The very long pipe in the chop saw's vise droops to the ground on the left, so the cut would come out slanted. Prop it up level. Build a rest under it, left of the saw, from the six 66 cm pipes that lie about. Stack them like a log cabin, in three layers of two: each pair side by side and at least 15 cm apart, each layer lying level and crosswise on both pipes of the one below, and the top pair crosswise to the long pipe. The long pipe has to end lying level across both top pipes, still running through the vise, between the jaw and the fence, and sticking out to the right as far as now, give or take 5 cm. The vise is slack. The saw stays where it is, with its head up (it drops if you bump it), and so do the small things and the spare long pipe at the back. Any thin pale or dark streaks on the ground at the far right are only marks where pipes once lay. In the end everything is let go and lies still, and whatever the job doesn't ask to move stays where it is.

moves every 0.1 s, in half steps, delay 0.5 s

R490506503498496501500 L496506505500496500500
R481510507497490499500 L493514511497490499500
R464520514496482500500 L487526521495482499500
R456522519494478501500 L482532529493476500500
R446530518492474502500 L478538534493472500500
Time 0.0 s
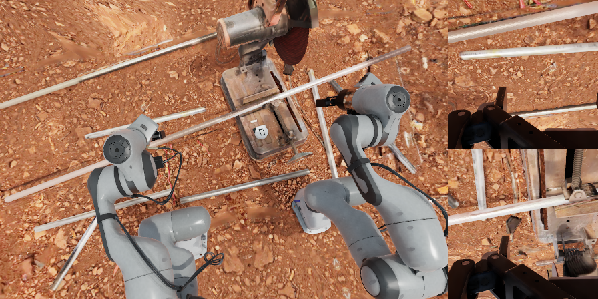C573 R597721368488588547402497479087e614679218 L422725331490589544402498482088e464678189

R441530518491472501500 L476542537492468498500
R439532510491472501500 L475546540493466495500
R440532507491470501500 L473546541493466495500
R441534495493470500500 L475546540493466495500
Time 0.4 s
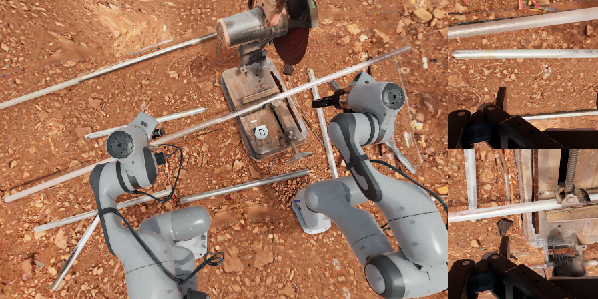C573 R591725369483589542405497469087e617676223 L420730335487591540404499471088e465673195

R442534488494472497500 L475544540494464497500
R445534477495474496500 L476544542493466495500
R446534471495474496500 L475546540493466495500
R450534466495474496493 L475546540494466494493
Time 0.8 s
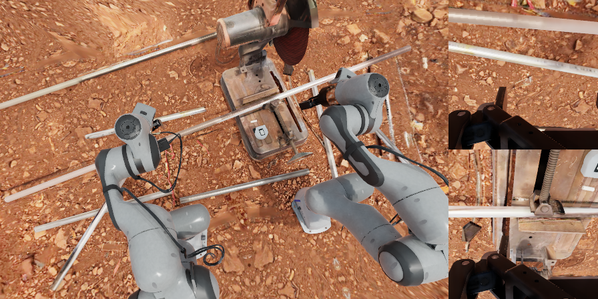C573 R578732371476592531414495450087e623669233 L415740342481593530414500448088e467663211

R449532465495476496493 L475546540495466496493
R450532462495476496491 L475546540494466494491
R451532459497476495500 L473546541494466494500
R453532460497478495494 L474546543496466493494
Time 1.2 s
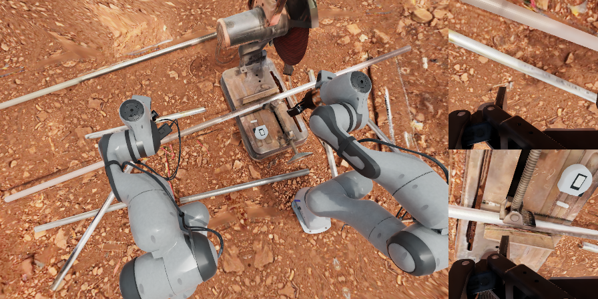C573 R567740366473594522426494433087e626666240 L410750350479596520431500428088e465655229

R453532460497478495500 L475546540496466493500
R453532460497478495494 L477546539495466491494
R452532458497478495500 L475546540495466491500
R453532456497478495494 L476546542498468492494
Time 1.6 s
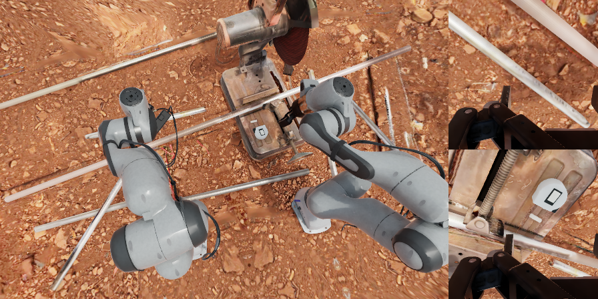C573 R557747358474595514439495421077e629664244 L405760358480597511452500412078e458652247

R456532456498478497500 L475548540498468492500
R456532456498478497500 L477550539499466491500
R458532455497478495500 L475550540499466491500
R455532455497478495500 L477550539499468491500
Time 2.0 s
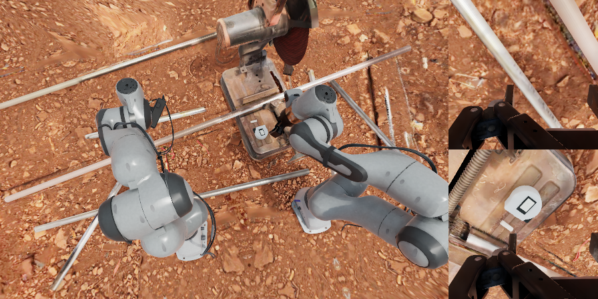C573 R548753349476597507453495412071e630663248 L400770366485599504476500403071e448653262

R456532456497478495500 L480550537500470488500
R458532455499478494500 L482548533500474488500
R459534454499480494500 L484544528501478490500
R460534451500480496500 L492532518501484495500
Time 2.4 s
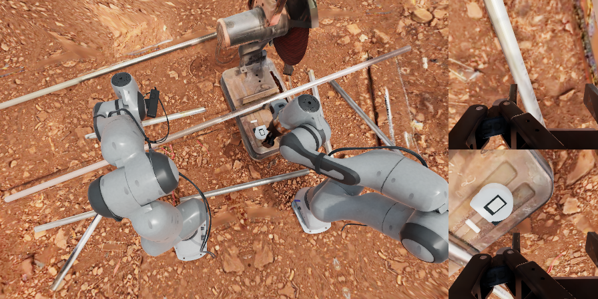C573 R539760339479598502468495405067e630661253 L395780373490600500501500400068e439658275

R462534450498478497500 L496522514501490495500
R466536450499478494500 L500508507
R468538449499480494500 L499502503
R471538450501480495500
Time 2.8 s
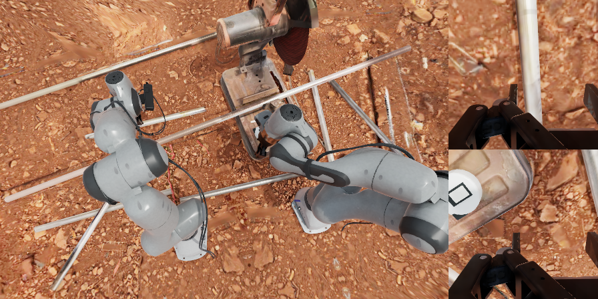C573 R531767329484599497483495402067e626658259 L391790380498600499521500402068e431663285

R476538447501480495500
R488542447503482494500
R493544448503482494500
R496528470502490496500
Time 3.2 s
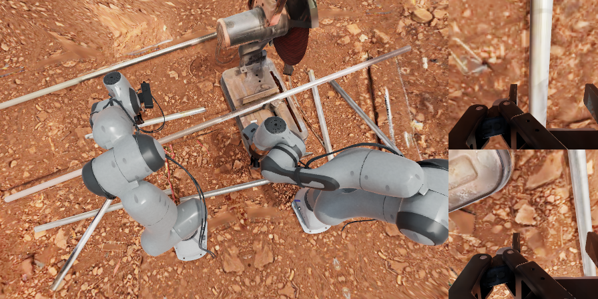C573 R524774319490599494499494400067e621655265 L390793382500600500525500403068e429666288

R501522474503494498500
R506522475503492498500
R507528468505492497500
R503520482
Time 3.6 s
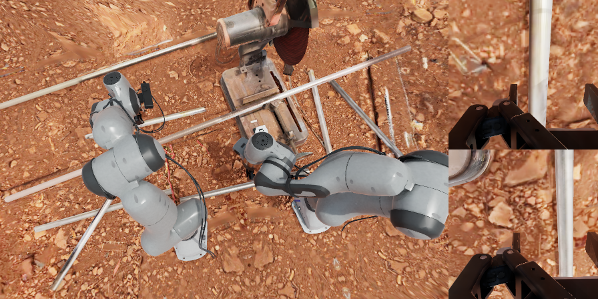C573 R521783308495600495514496401067e616653268 L390793381500600500525500403068e429666288

R502514487503496498500
R505514488
R504514486502496499500
R504512491
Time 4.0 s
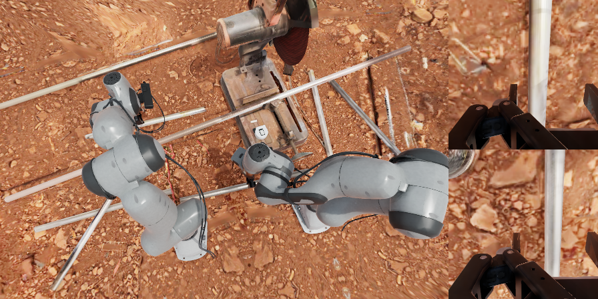C573 R523788302497600497519498402067e614653269 L390793381501600500525500403068e429666287

R501512490502498499500
R503512489503498498500
R503512489
R501508495502498499500
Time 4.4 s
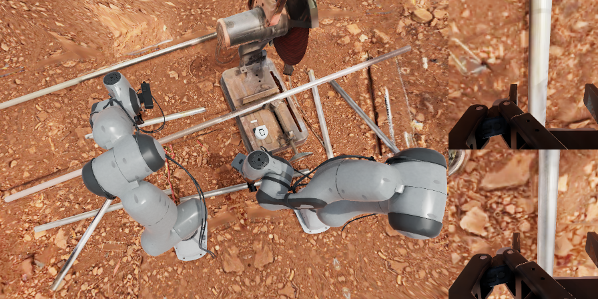C573 R524790299499600498521499402067e612653269 L390793381501600500525500403068e429666287

R501504497
hold
hold
hold
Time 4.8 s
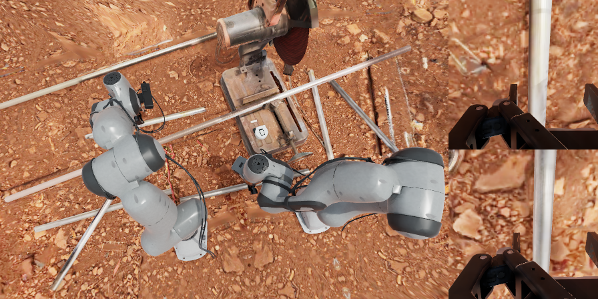C573 R524792297500600500522500403067e611653269 L390793381501600500525500403068e429666287

L499516503
L499534503
L499558505
L496568505
L496566505
L498556504
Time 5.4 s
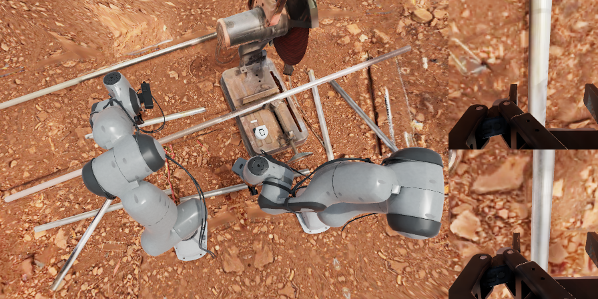C573 R525793297500600500523500403067e611653269 L390793381501600499525499403068e428666289

L498538504
L498530504
L498528504
L498526504
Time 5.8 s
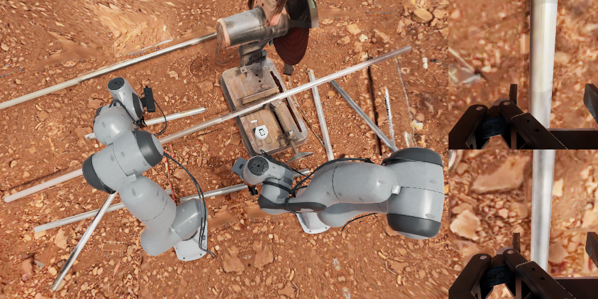C573 R525793297500600500523500403067e611653269 L390806381501600499525499403068e426670293

L498518504501500502486
L498510504501500502486
L499506503501500502480
L499504503500500500490
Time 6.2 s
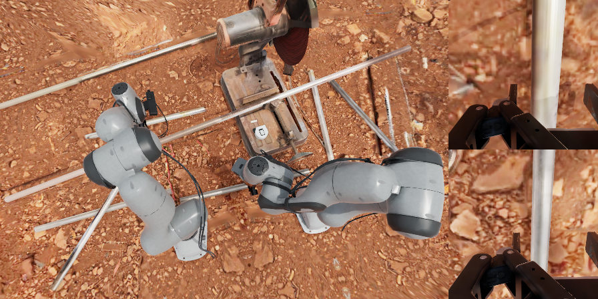C573 R525793297500600500523500403067e611653269 L391813381501600499525499403068e424674296

L497502502500500500460
L498502501500500500460
L498502501500500500460
L499502503500500500465
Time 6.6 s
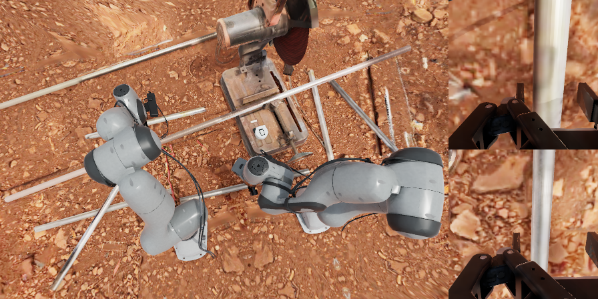C573 R525793297500600500523500403067e611653269 L391816382501600500525500403054e424675298

L500502500500500500471
L500504500500500500471
L500494500500500500471
L500484500
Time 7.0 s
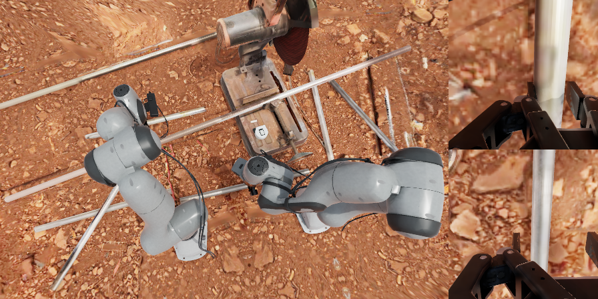C573 R525793297500600500523500403067e611653269 L390815382500600500525500403029e423675298

L502478499500502500490
L503474501500506500490
L503484501
L502494503
L499496505
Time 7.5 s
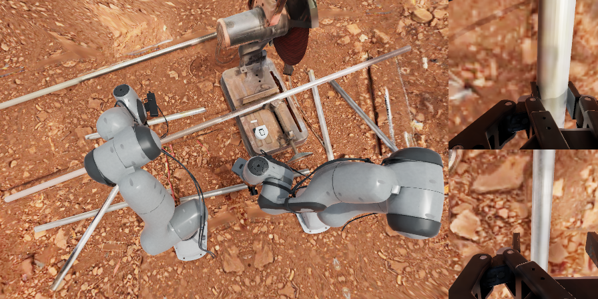C573 R525793297500600500523500403067e611653269 L390815381501600500525499403029e424675297

L499494505
L499494505
L499494505
L499494505
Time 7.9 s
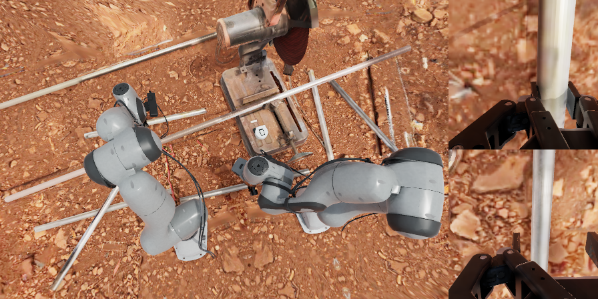C573 R525793297500600500523500403067e611653269 L391813381501600499522499403029e424673296

L499494505
L500496504
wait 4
R498518501 L502494499500504500490
R498534501 L505492497500510500490
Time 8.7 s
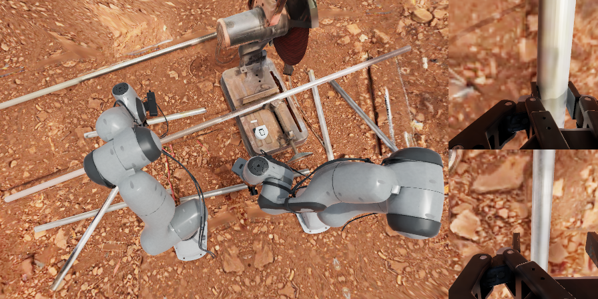C573 R525793297500600500523500403067e609652270 L391812382501600500522500403029e424673296

R498556501 L511490491500520500490
R499564503 L514494487501526502490
R501566502 L515498486501530502490
R499566503 L514500487500530500490
R499554503 L514500487500530500490
R498542504 L512498488500530500490
R498524504501502502486 L514498487500528500490
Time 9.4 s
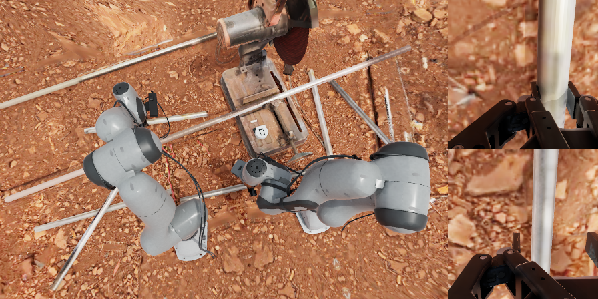C573 R524802297501600500523500403067e599652274 L393811380501600500509500400029e425672295

R499512503500502500486 L513500490500526500490
R501504502500500500480 L511502491501526502490
R501500502500500500491 L511502491501526502490
R501500502500500500460 L513502490500524500490
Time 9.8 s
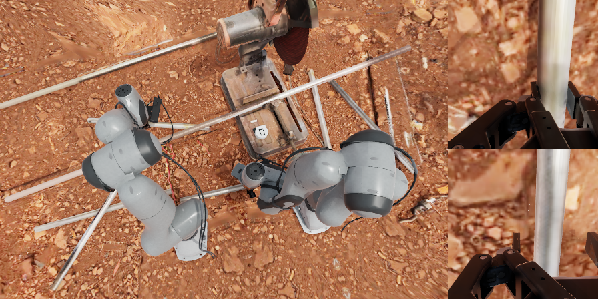C573 R524814297500600500523500403067e585653281 L395811378500600500487500401029e425671293

R501500502500500500460 L510502489500524500490
R501500502500500500460 L510502489500524500490
R501500502500500500466 L513502490500524500490
R503500501500500500472 L513502490502524499490
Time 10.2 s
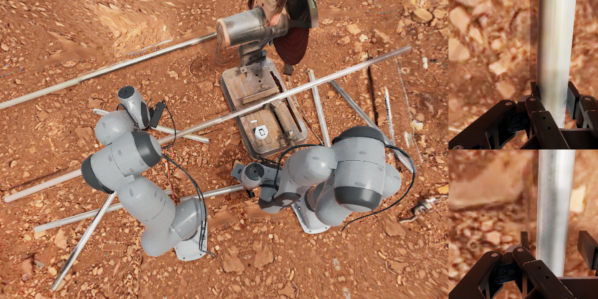C573 R524816297500600500522500403045e581654284 L398811376500600500467500405029e425669291

R503500501500500500472 L511502491503524501490
R503492501500500500472 L510504489501524502490
R503482501 L511502491500524500490
R498472501 L512502493500524500490
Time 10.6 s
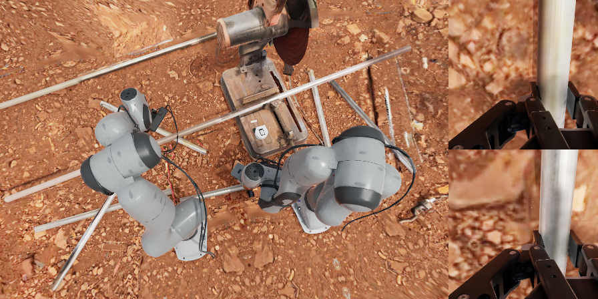C573 R524816297500600500522500402028e581654284 L401811374501600499451499413029e426669290

R489464502 L510502489500524500490
R490476503 L512502488500524500490
R495490503 L514500492500524500490
R497496502 L511500491501524502490
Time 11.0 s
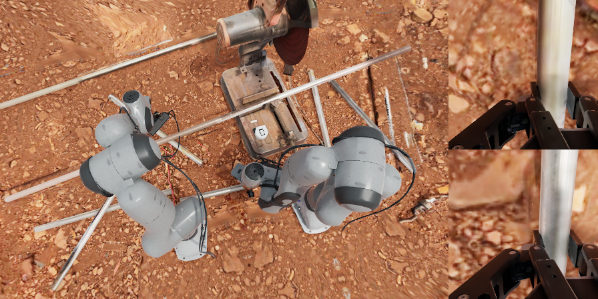C573 R525815297501600499522499402028e583654283 L403812373500600500436500423029e426668289

R495496503 L513500490501524502490
R495496503 L513502490500524500490
R495496503 L510500489500524500490
R495496503 L508500490500522500490
